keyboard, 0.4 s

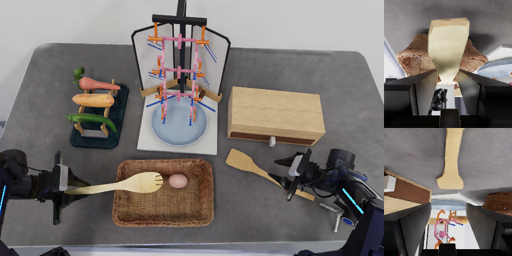R 283 787 293, -67 60 44, -52 5 -85, 45. L -258 741 206, 69 70 16, -21 -2 98, 23. Camera 860, 3 88 48, 100 -4 0

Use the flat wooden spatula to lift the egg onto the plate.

R> f18 L> f1 x23
